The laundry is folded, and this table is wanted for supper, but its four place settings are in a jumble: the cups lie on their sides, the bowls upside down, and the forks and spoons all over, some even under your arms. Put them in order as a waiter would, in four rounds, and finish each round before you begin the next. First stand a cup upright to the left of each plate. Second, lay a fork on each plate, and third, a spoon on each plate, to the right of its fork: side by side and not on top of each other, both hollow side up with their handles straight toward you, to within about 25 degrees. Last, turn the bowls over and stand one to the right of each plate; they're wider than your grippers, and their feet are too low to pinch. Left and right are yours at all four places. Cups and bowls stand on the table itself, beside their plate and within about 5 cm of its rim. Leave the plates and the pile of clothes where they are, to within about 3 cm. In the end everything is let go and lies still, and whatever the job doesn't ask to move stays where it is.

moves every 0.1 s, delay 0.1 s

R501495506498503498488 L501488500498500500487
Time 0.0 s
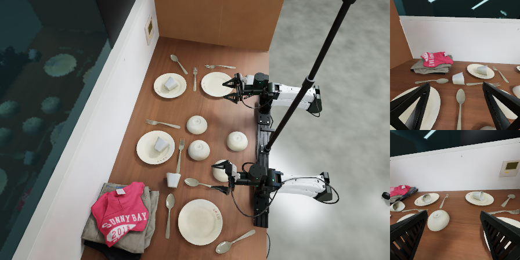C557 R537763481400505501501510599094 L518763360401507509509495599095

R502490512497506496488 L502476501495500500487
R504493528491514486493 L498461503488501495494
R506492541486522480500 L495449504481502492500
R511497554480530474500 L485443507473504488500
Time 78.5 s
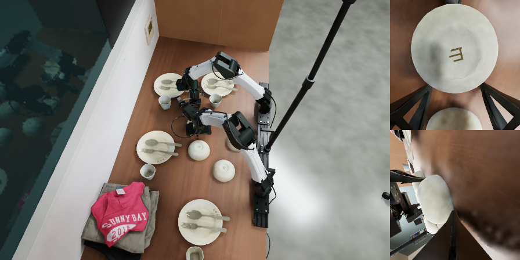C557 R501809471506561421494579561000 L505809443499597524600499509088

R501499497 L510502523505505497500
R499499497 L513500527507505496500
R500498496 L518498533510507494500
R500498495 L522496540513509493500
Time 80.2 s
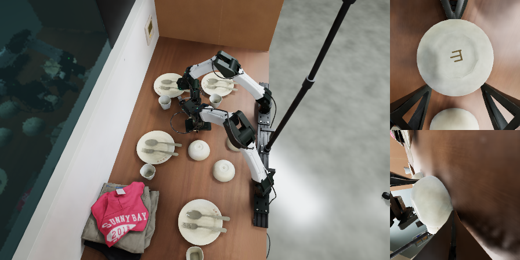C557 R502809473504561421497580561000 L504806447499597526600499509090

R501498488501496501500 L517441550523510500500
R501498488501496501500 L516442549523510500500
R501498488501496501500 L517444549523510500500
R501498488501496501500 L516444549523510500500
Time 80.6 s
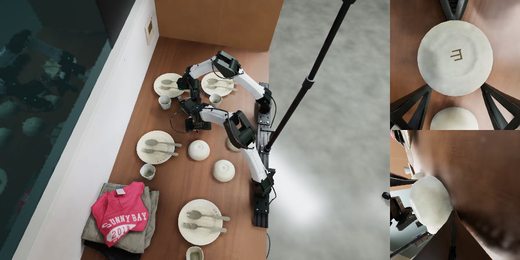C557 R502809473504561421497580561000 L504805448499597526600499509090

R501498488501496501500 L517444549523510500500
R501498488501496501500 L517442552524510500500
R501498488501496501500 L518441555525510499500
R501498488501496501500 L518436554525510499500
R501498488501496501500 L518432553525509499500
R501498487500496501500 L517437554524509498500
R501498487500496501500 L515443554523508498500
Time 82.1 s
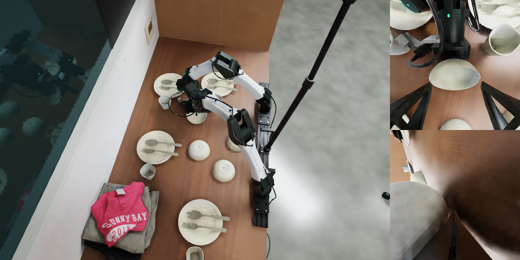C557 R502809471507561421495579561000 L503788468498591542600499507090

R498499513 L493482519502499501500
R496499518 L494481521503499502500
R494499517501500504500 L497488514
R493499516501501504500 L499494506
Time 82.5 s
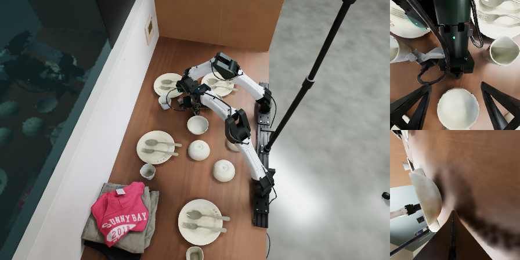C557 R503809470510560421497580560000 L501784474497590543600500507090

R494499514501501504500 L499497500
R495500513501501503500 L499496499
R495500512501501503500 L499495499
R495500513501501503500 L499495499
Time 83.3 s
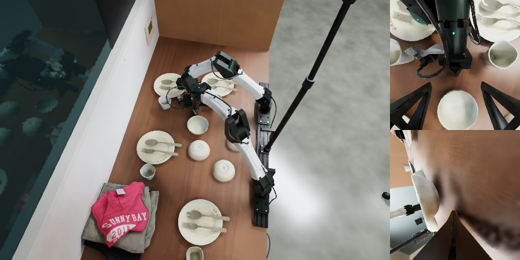C557 R501809474506560420495580560000 L501784475497590543600500508090

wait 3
R496495504502499501500 L499487497502500502500
R492490507502500503500 L500475494503500503500
R493481513502500503500 L502469484503500503500
R497474518 L505463474503501503500
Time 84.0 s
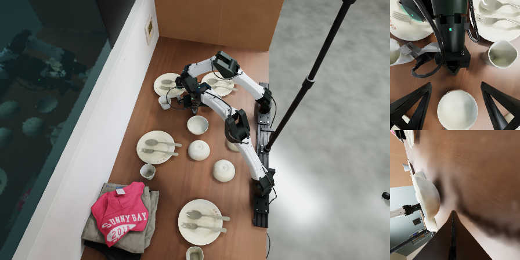C557 R500807475506562421493579561000 L502784474497590543600500508090

R507459517501502502500 L515458462502502503500
R515449513502503503500 L523456454502504504500
R533443496502505504500 L541465447500506504500
R544439482503506505500 L553474444498509504500
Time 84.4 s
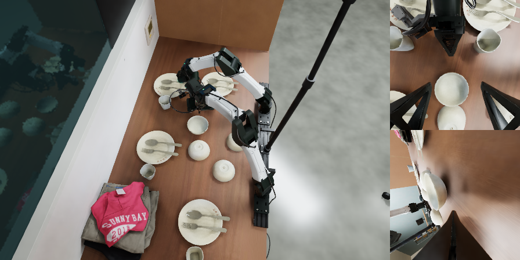C557 R503798479505561421496579561000 L508775461498591541600499507090

R558450471502508504500 L561487439497510503500
R567463464500510501500 L562497439496510504500
R576480460498512499500 L564509438495511503500
R579490457497512498500 L561515438495511504500
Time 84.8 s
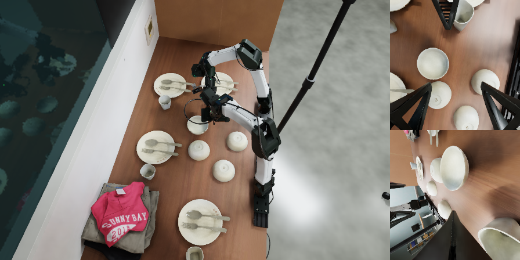C557 R523784472497565424496576565000 L528773440501593536600499500090

R579503457496511498500 L556524437495510503500
R576513458495510497500 L553530438496510503500
R563524462494509496500 L544539450496509502500
R551531465494508495500 L536544462496508502500
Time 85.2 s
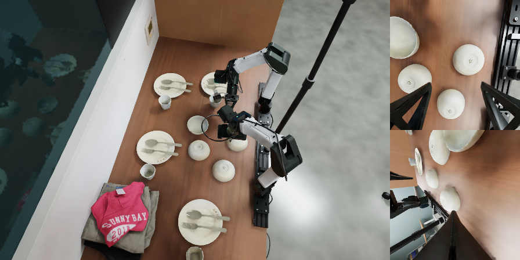C557 R550787460489565425501576565000 L547781419503595530600500492090

R533527472494506494500 L524542479496506501500
R523521477494505493500 L516537488496505500500
R511511485494504495500 L508523495498503500500
R508503489495503495500 L506516495497502500500
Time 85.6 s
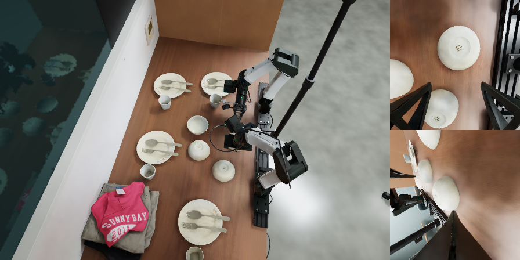C557 R559797453487564424506577564000 L554792413504596526599500487090

R506499492496502497500 L505510495
R505499493496501498500 L505508496
R505499494496501499500 L504507496
R505499494497500499500 L504508495
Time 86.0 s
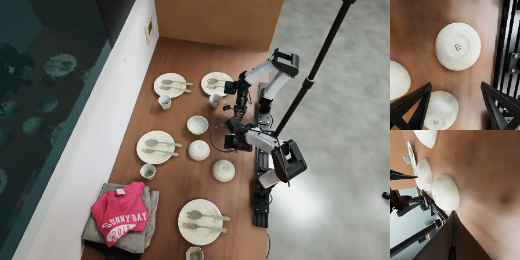C557 R560798452487563423509578562000 L554794413504597525599500486090

R504499495 L503505496
R502498497 L502503498
R500498499
hold
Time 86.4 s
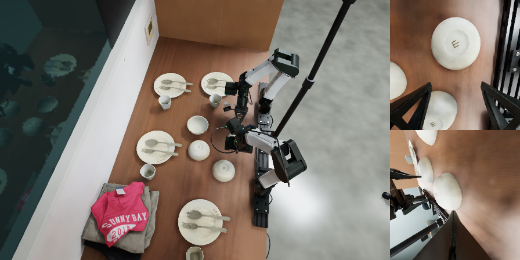C557 R561798450488561422510579561000 L555796412504597524599499485090

hold
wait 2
R499504498 L500503502
R499509496 L501508504
R499517492500501500500 L502519507
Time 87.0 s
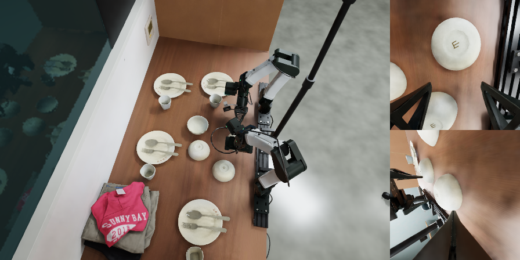C557 R560798450487561422507579561000 L555796412503597525599500485090

R500524489 L503528508
R504525487498502494500 L505532506497499497500
R506523488498502492500 L505529504497499497500
R506516491498502492500 L504521502498499498500
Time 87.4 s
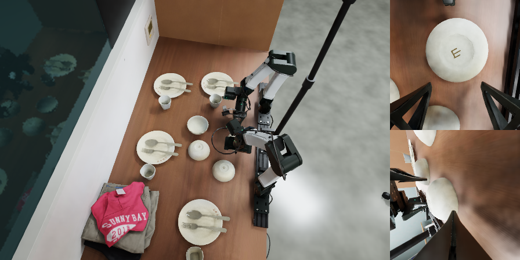C557 R558805446484561422502579561000 L555804416503596526599501483090

R505511495499502493500 L503514500
R504506498499502495500 L502507499
R503504499500501496500 L501505499
R503503500500501497500 L501503499
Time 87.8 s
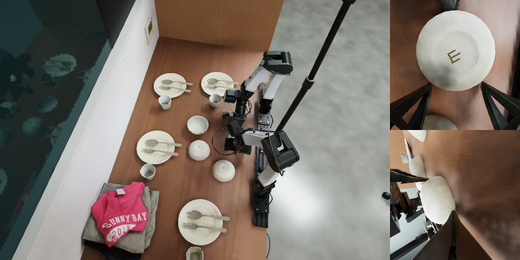C557 R559808445486561422506579560000 L556808417504597526599501483090

R502503500 L501503499
R502503500 L501503499
R501503500 L501503499
R502502500 L501502499
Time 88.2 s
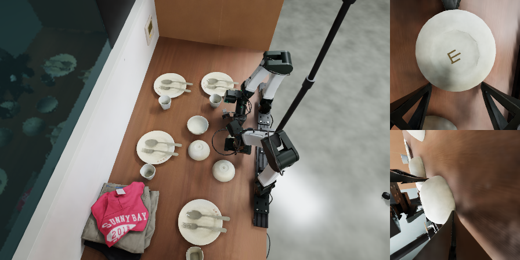C557 R560808445486561422507579560000 L556808417504597525599500484090

R501502500
hold
hold
hold
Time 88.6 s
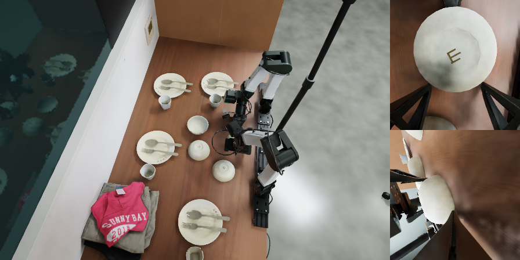C557 R560808444487561422509579560000 L556809417504597525599500484090

hold
R501502500 L503501506501500499500
R502503499501500498500 L506501512501501498500
R501502498 L507497519504502496500
R500502499 L507492525508502495500
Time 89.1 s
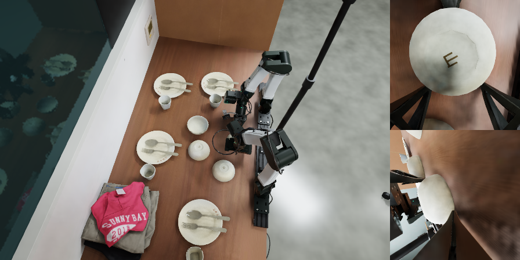C557 R560809444487561422509579560000 L557809417504597524599499484090

R499501499 L510488531511504493500
R499500498 L513484536513506492500
R499500497 L512479539515506493500
R499500497 L512474542517507493500
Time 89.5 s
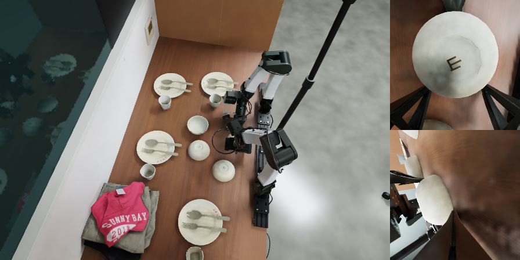C557 R560809444487562422511579561000 L557809418504597524599499485090

R500500497 L511466546519507493500
R500500497 L511458550522507494500
R500500498 L511450554524508494500
R500500498 L510442556526508494500
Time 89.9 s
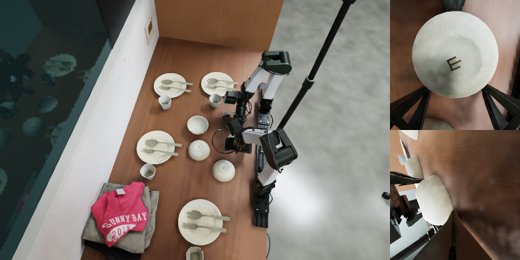C557 R560809444487562422512579561000 L557809418504597523599499486090

R500500498 L510438555527509495500
R500500498 L511436554527508495500
R500500498 L512439553526508495500
R500500498 L512442552525508494500
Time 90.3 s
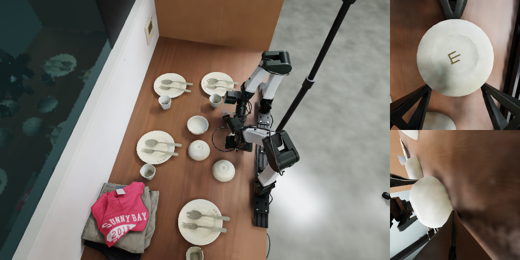C557 R560809444487562422512579561000 L557805419504597524599499486090

R500500498 L512449551524508494500
R500500498 L512454549524508494500
R500500498 L512456548524508494500
R500500498 L512457548524508494500
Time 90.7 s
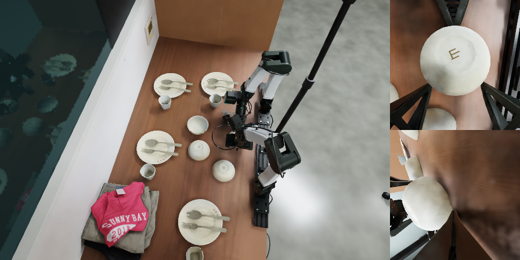C557 R560809444487562422512579561000 L557802419505597525599499486090

R500500498 L512457548523508494500
R500500498 L512458548523508494500
R500500498 L512458548523508494500
R500500498 L512458548523508494500
R500499498 L511453548524507495500
R500499498 L510448547524506495500
L510446549523506495500
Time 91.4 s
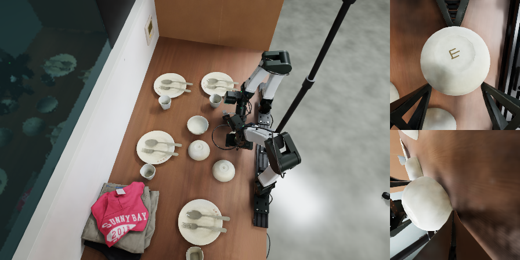C557 R560809444487562422512579561000 L557801420504596526599499486091

L511448550522506495500
R500500499 L511454550520505495500
L510459549519504495500
R500500499 L510462551519504496500
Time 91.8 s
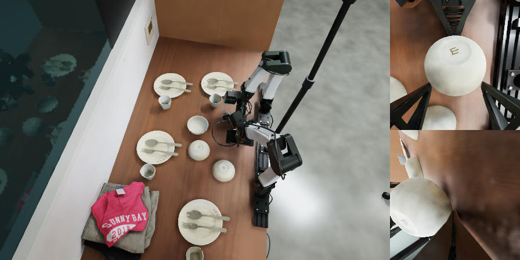C557 R560809444487562422511579561000 L557795423505596529599499486091

R500500500 L510465552518503496500
L508468553516503496500
L507472553515502496500
R500499500 L505482545510501497500
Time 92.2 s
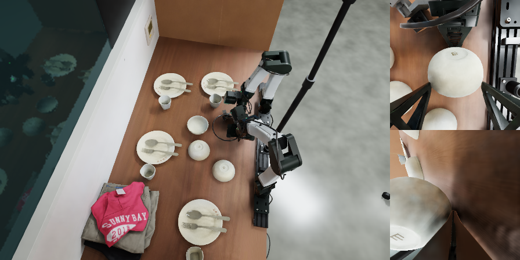C557 R560809444487562422510579561000 L558788431504593536599501485091

R500499501 L504495528503500497500
R500499504 L503499520500499498500
R500499507 L500494521
R499499510 L499487527503499501500
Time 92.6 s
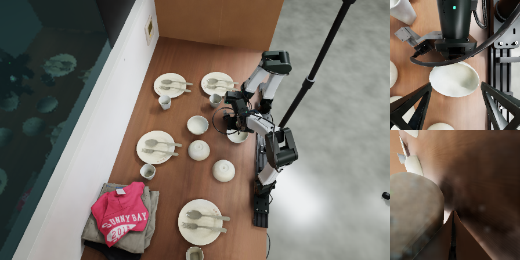C557 R561809444488561422511579560000 L560788440507592539599499485090

R497499514501499503500 L498486528503499502500
R495499512501499504500 L497489520502499502500
R493499508502499506500 L496491511
R492499505502499505500 L496492506
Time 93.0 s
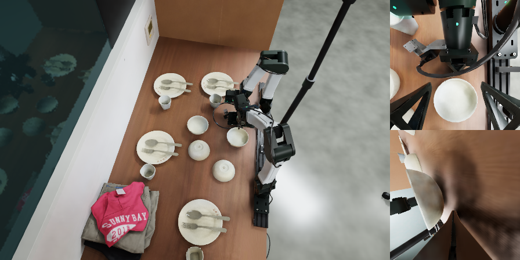C557 R563809446490560421512580559000 L560787446507591540599499485090

R493499505502500504500 L496491506
R493499505502500503500 L496491506
R493499505502501503500 L497491506
R494499504 L497493505
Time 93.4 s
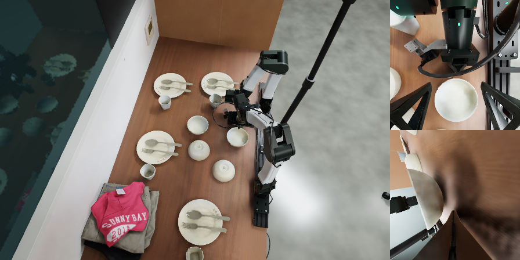C557 R562809447489561421510580560000 L560786447506591540599500485090

R496499503 L498496502
R496499502 L499498501
R497499501
hold
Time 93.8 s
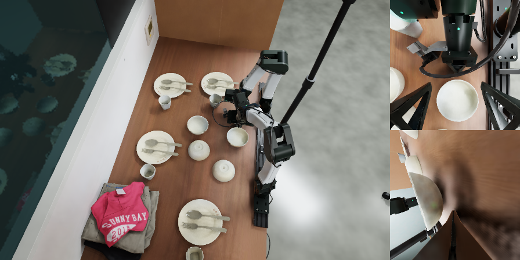C557 R561809448488561422509579561000 L559785448505591541599501486090

hold
hold
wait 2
R493493503500500503500 L499492498502500500500
R486486507501500506500 L499483495504500501500
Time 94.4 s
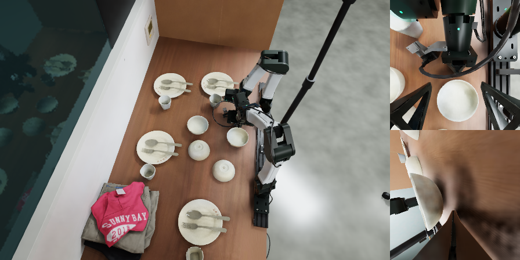C557 R561809448487562422509579561000 L559785448505591541599501486090

R488480514502499507500 L496477485505500501500
R495477519502499505500 L493472476505499501500
R495476520505491508500 L483479461502495499500
R491475520508483512500 L475492449498492496500
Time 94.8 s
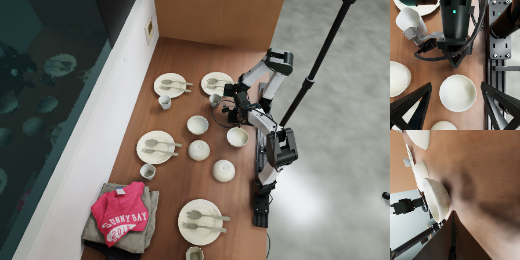C557 R559802452487562423511579561000 L558778444503590544599502488090

R478482511513469519540 L466510437495485490460
R471490503516459522540 L461519433495480486460
R466496488518450524540 L464524426496475482460
R464499478519446525540 L470525423498473480460
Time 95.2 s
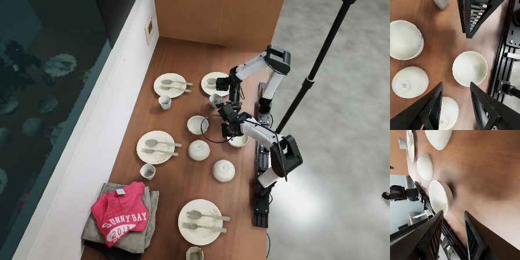C557 R550794455498570428479570568044 L543780423503593538599492512045

R462499465518443527540 L482523422502469478462
R462499458517443528520 L492521423505467478481
R467498447516443528505 L505517428510465477500
R470498440515443529500 L513514435513463478500
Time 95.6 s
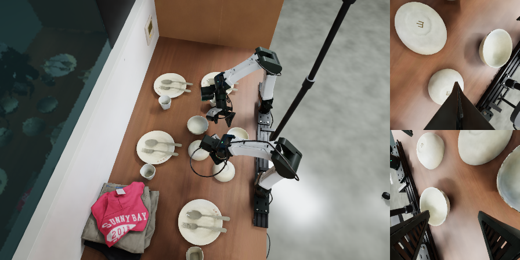C557 R536790441512583445423543548087 L533788394509592537580471552000

R478499432513444528500 L521510446517462480500
R485500428513445527500 L524507455520461483500
R496510435511453522500 L525502466523459487500
R502520443510461519500 L524499474524458490500
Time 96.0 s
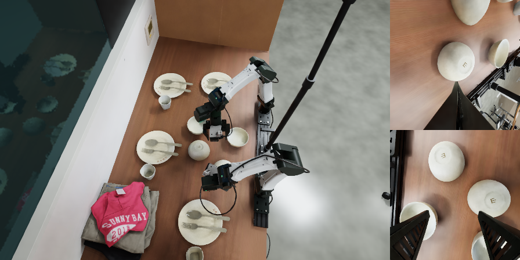C557 R528786416512592463401511496087 L537792372508584553536447577000

R505530465509475511500 L520499485524459494500
R505534479507485506500 L515501492524460497500
R502527492505493503500 L509507503521469498500
R502520497504496501500 L505511510517477499500
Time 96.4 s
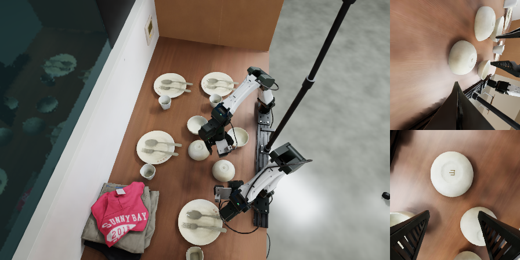C557 R530792403509595471405500470087 L544794363487571569491430570000

R505516500504497499500 L501512514512486501500
R506516500503497498500 L501509514509491501500
R507516499503498498500 L501504512507495500500
R507516499503498498500 L502502510506496500500
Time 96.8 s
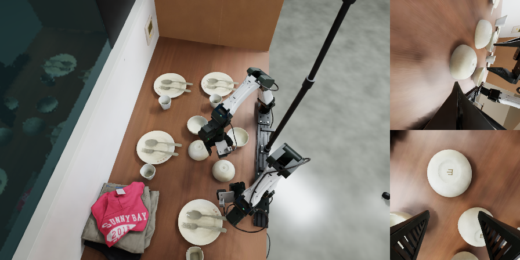C557 R529792403507596472405498468087 L544797364477565572482424562000

R507514500503498498500 L502501509505497500500
R504509501 L503501508505497500500
R501504501 L503501508504498501500
L503501508504498501500
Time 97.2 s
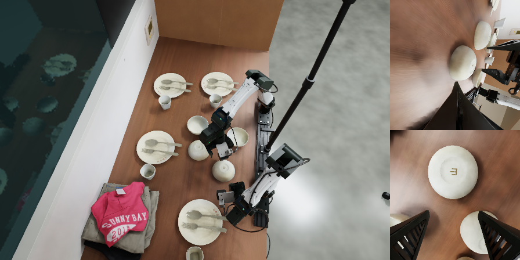C557 R531796403509596474406500467087 L544797365476564573480423561000

L502500506503499501500
L500500503
hold
hold
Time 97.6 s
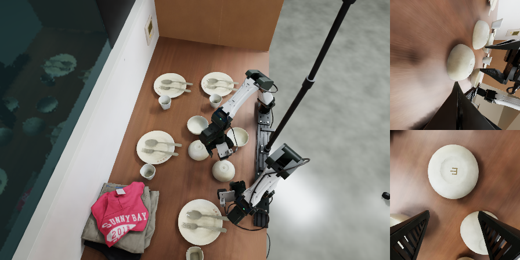C557 R531796403509596475406500466087 L544798366475562575480421558000

hold
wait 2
R501504498 L500505502
R501509496 L499509504
R503519493 L498517508
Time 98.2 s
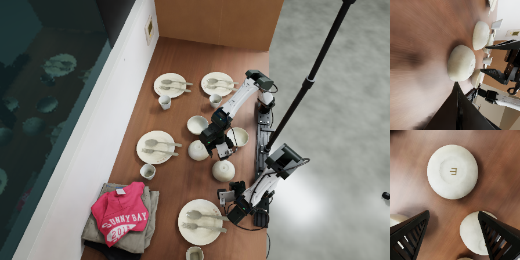C557 R530797402509596474406499466087 L544799366474562574481421559000

R505527491 L497522513502499498500
R507529491 L499521515503498496500
R507527492501502498500 L501517515504498495500
R504518495501503498500 L501510510504497495500
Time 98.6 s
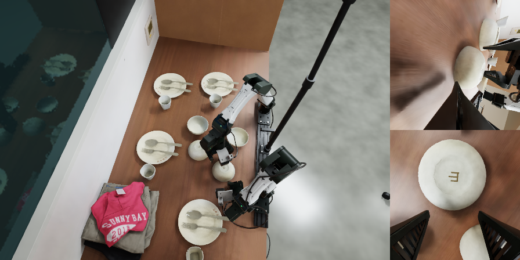C557 R532805399509596474407499464087 L542806370473562573484422560000

R503511498501503498500 L501505507504498495500
R501505499 L500501504503498496500
R500502499 L500500503502499497500
hold
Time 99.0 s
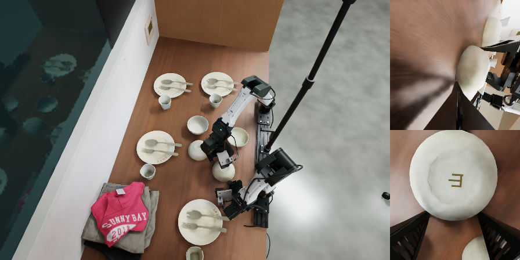C557 R532809398510596475406500465087 L543808371474561575480421558000

hold
hold
hold
hold
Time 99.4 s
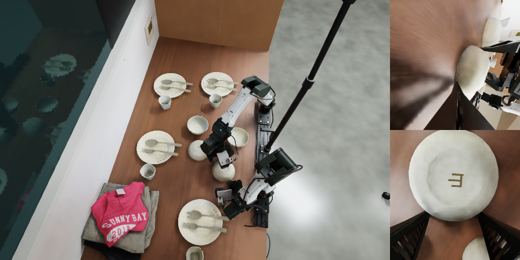C557 R533809398510596475406500465087 L543808372474561575479421557000

hold
hold
hold
R507502491499499498500 L499500501
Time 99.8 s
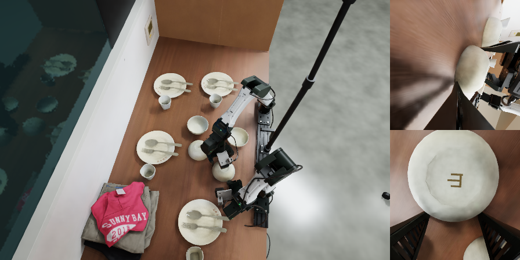C557 R533809398510596475406501467087 L543808372475561575479421557000

R513505484498499496500 L499500502
R520503476495497493500 L499500502
R525501471491495490500 L499500502
R532499464488492488500 L499500503
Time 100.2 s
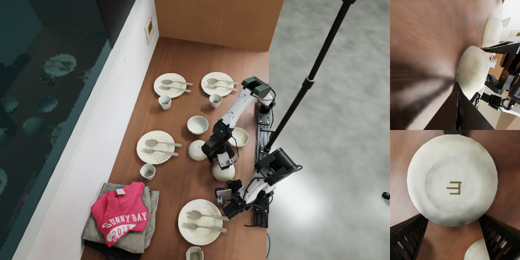C557 R533809397509596475405501468088 L542809372475561575478421557000

R540497457484490485500 L500499504
R539490455483490486500 L501498505
R538484453481490487500 L501497505
R536473448478489488500 L501498505
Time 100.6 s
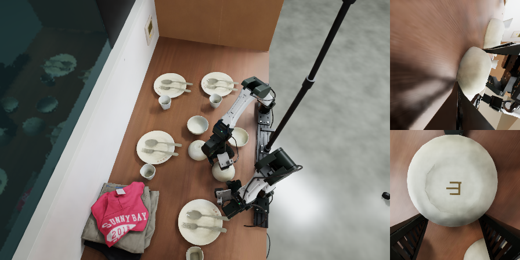C557 R533809397509596475405501468088 L542809372475562574478422558000

R536463444476489488500 L501498505
R535452441474488489500 L501498505
R535442438471488490500 L501497505
R535439439471488490500 L501497506
R536437440472488490500 L501498505
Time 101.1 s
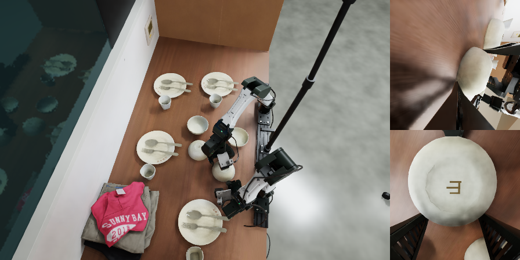C557 R533809397510597476405502469088 L542809372475563574477422558000

R536434441472488490500 L501498505
R537432441471488490500 L501497506
R536437442471487490500 L501497506
R536443443471487490500 L501497506
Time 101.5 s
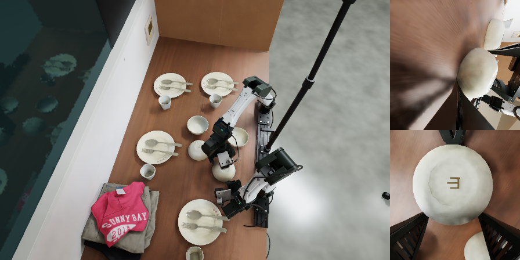C557 R534804396511596475405503470089 L542809372475563574477422559000

R536450444472487490500 L501497506
R535454446473487490500 L501497506
R535455446474487490500 L501497506
R535455446474487490500 L501497506
